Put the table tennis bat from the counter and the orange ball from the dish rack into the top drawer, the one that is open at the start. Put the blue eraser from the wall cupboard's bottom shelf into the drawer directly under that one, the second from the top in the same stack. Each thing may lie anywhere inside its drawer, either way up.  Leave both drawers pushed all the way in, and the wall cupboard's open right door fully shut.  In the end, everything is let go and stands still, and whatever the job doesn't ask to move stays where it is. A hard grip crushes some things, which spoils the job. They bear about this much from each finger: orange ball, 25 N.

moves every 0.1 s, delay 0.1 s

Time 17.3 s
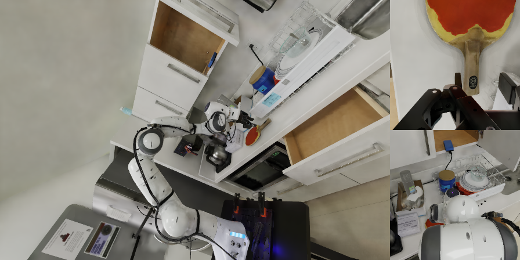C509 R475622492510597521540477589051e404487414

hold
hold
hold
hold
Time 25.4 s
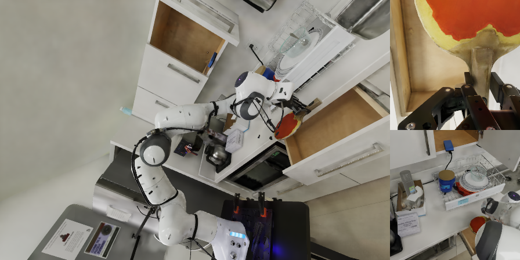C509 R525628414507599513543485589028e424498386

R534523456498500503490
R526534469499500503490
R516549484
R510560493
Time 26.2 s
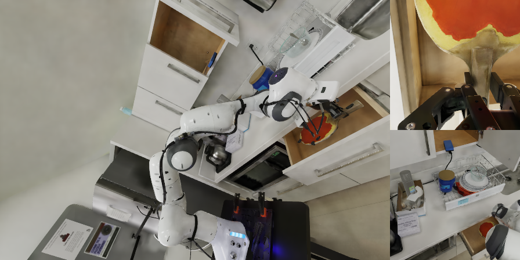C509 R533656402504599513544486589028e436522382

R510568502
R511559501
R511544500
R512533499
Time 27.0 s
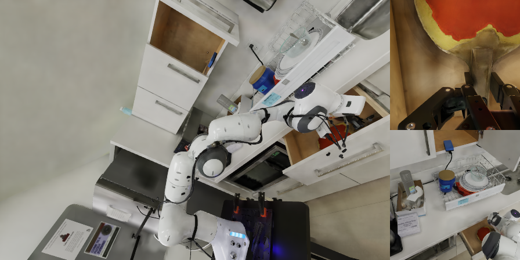C509 R536679404505599514544485588028e439543384

R501503497
R500503497
R500503497
R499503497
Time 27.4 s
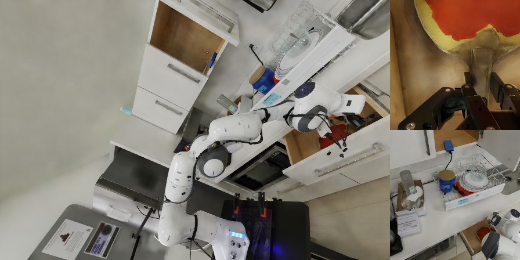C509 R536679404505599513544486589028e439544384

R499503497
R498503497
R498503497
R498503497
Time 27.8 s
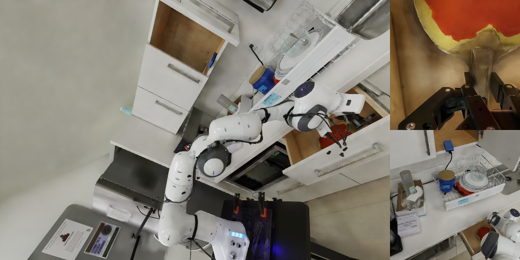C509 R537679404505599513543486589028e439544385

R497503497
R497503498
R497503498499500501520
R497503498499500501520
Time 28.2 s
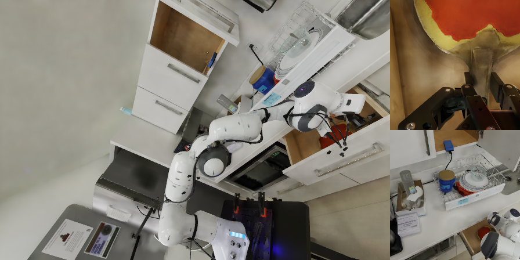C509 R537679404505599513543486589028e439544385

R497503498499501501520
R499500500500501500513
R500499503
R500498504
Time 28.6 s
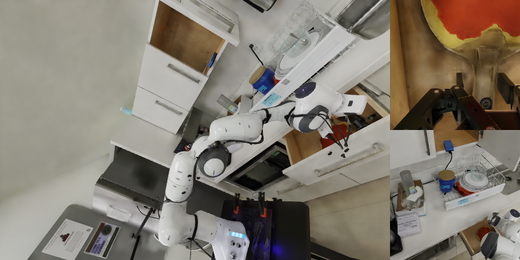C509 R536680402505599511543488589048e439544385

R500498504
R500498504
R500498503
R500498502
R501498501
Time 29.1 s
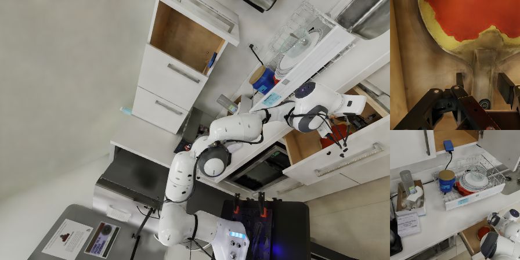C509 R536680403505599512544488589048e439544385

R501498500
R500481500
R499465499
R496440499
R491420499
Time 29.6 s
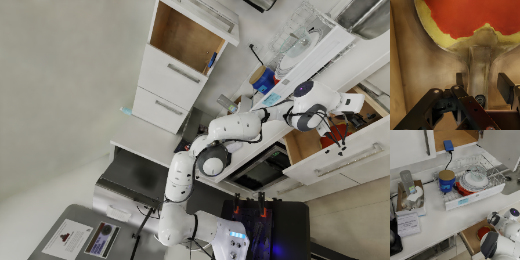C509 R538675404506599512544487589048e439539385

R484408503500497501500
R477405508499495503500
R468411523498488503500
R462419536496481503500
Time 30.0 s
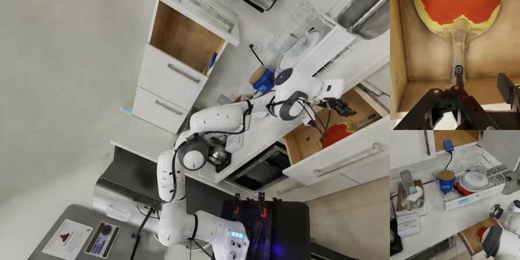C509 R539654406508599512541486590048e436524385

R458428551494474502500
R457434560493469501500
R458437564493466501500
R460438563493465501500
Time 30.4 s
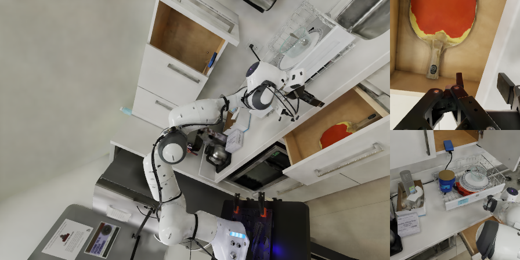C509 R532630426506599508516491598048e428506391

R462438560493465500500
R464438558493465500500
R467442558493464500500
R469445559492464500500
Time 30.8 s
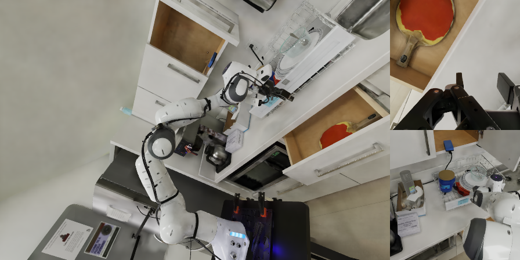C509 R524615445506600504487497599048e422498397

R476458562492464500500
R484470566493465499500
R492486570493465499505
R499497573493465499506
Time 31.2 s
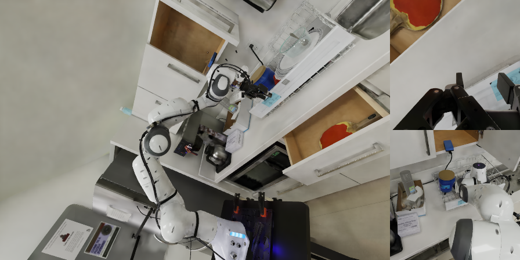C509 R516601468508600499452505587050e417496406

R504506575493465500506
R508510577493465500500
R510511570494468500500
R511510562495472500500
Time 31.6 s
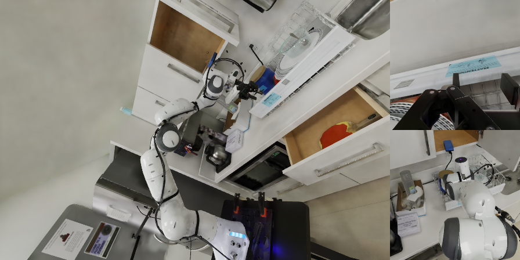C509 R514602490511599495426512567056e419505416

R511507541497481501500
R510504523499488501500
R509502509500493501500
R507499502500495502500
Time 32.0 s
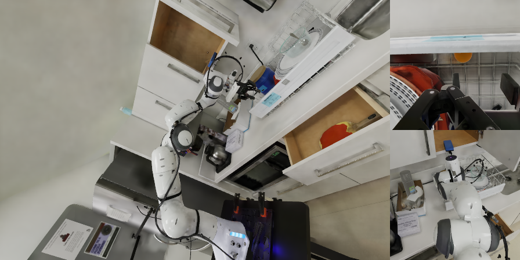C509 R516604500513599494419514556056e420515423

R504498501499496502500
R502498501499496502500
R500499502500496502500
R498501503
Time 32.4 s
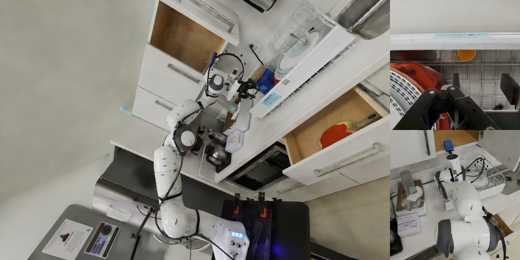C509 R518603499512599494417514554056e421518423

R497501503
R497501502
R498500501
R498499501
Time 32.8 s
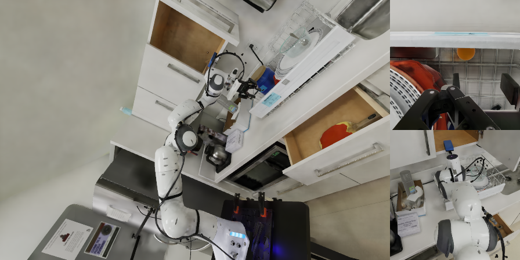C509 R517604500512599494416513553056e421519424

hold
hold
hold
hold
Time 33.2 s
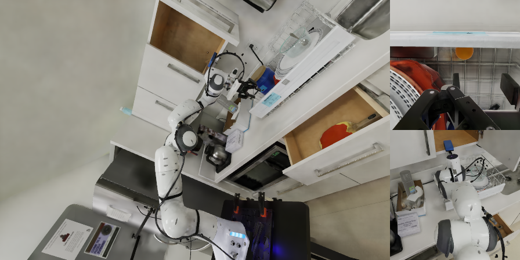C509 R517603500511599495416512553056e421519424

hold
R501508500497501497500
R501517501493501495500
R503531501491501494500
R506541502489501492500
R511549499491502493500
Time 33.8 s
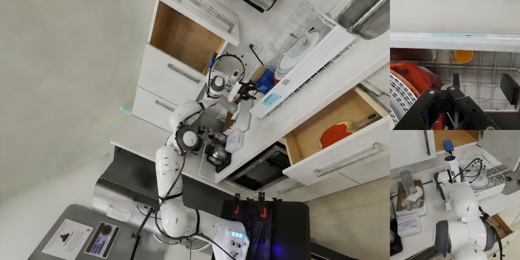C509 R516609501513598489415517551056e421523427

R515552496493502493500
R518552493496503494500
R520549492498503495500
R520544494500503495500
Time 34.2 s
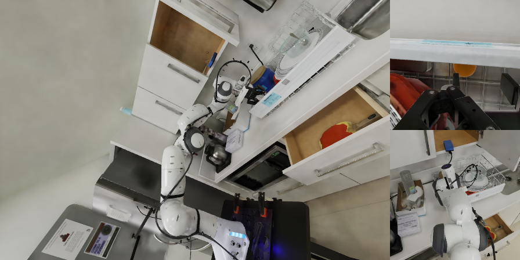C509 R517625499515597483416521549056e421533430

R520540496501502495500
R518532497501501495500
R516526498501501495500
R515516499501501495500
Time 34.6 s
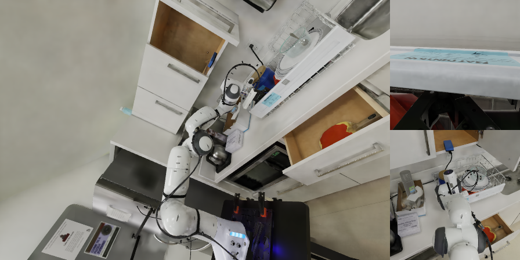C509 R519635497515597482417522551056e422542430

R513508501501500495500
R512503501501500495500
R511501501501500495500
R510501501501500496500
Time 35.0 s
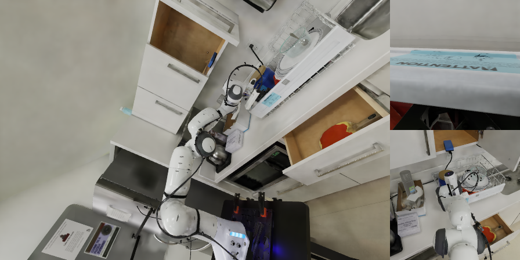C509 R520637497515597483417522551056e422545430

R510502500500500496500
R508502499500500497483
R506503499500501497483e501501499
R503503500501501498486
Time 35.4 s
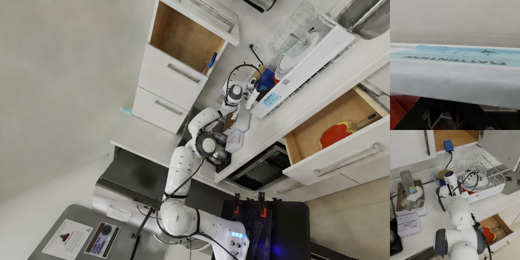C509 R522637497518597483417525550043e422545430

hold
hold
R497501499
R496501499
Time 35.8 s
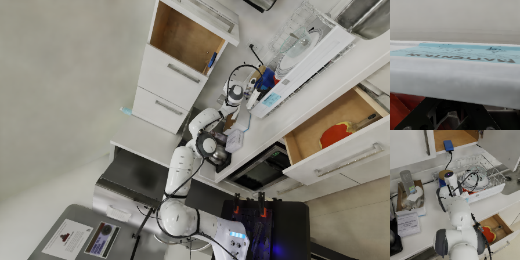C509 R523637497520597483418526551039e422546430

R496501499
R496501499e500498500
R496501499
R496501499
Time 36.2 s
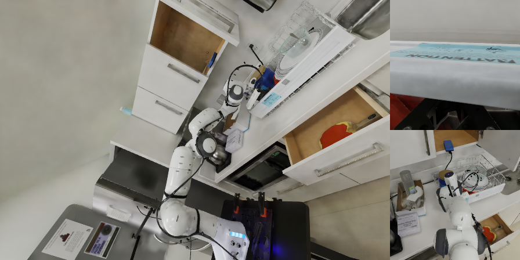C509 R523637497520597484418526551039e422545430

R496501499
R496501499
R497501500
R498501500
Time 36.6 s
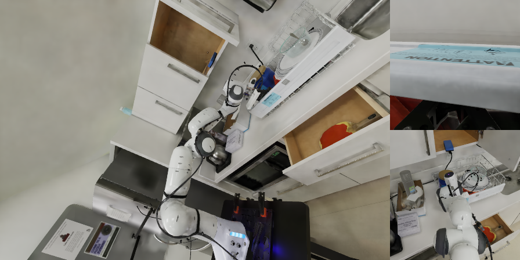C509 R523637497520597484418525551039e422544430

R498501500
R498501500
R498501500
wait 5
R496490502
R494479504
R492463507
R492446508
